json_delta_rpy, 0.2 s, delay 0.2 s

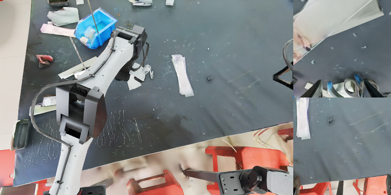R 274 -347 312, 46 3 -89, 0 -100 -3, 98. L 462 140 65, 17 28 -94, -96 27 -10, 44. Camera 93 88 655, 39 -8 -92, -9 -99 5

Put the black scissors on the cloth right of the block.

{"left": {"position": {"x": -3.8, "y": 14.1, "z": 8.2}, "rotation": {"roll": -0.4, "pitch": -0.2, "yaw": 6.9}, "grip": 0.46}}
